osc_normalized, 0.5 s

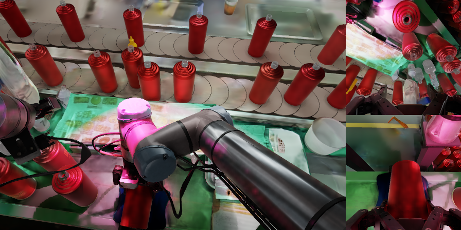R 323 128 78, -35 0 -94, 0 100 0, 81. L 403 390 321, 47 40 -79, -64 77 1, 88. Camera 149 2 770, 56 8 -82, 13 -99 0

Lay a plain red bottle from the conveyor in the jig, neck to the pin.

[-0.001, -0.003, -0.005, 0.000, 0.000, 0.000, 0.05, 0.000, 0.000, 0.000, 0.000, 0.000, 0.000, -1.00]
